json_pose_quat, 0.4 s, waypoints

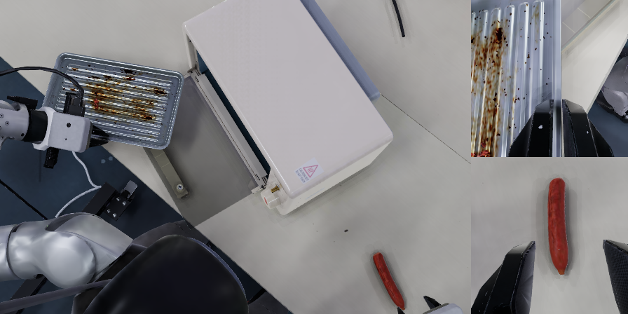R 249 -234 73, 35 67 -65, 91 -41 6, 40. L 111 292 80, 53 -46 -71, -81 -52 -27, 5. Camera 69 -39 919, 19 18 -97, 69 -73 0
{"right": {"position": [0.249, -0.234, 0.073], "rotation": [0.203, -0.757, -0.503, -0.366], "gripper": 0.040}, "left": {"position": [0.111, 0.292, 0.080], "rotation": [0.062, 0.786, -0.489, 0.373], "gripper": 0.005}}

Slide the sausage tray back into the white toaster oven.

{"left": {"position": [0.106, 0.215, 0.090], "rotation": [0.111, 0.685, -0.618, 0.368], "gripper": 0.000}}
